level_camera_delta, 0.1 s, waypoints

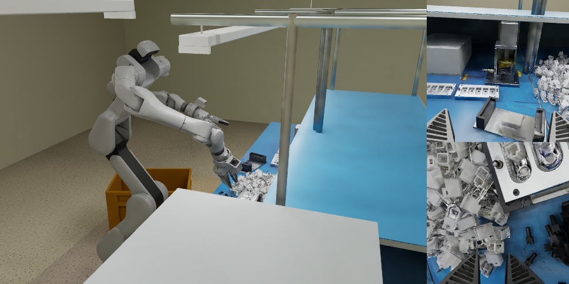R 90 786 1591, 29 86 43, -60 51 -61, 31. L 57 649 2027, 87 36 -33, -34 -2 -94, 119. Camera 848, 0 34 94, 100 0 0

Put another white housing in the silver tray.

R501502499500501500499
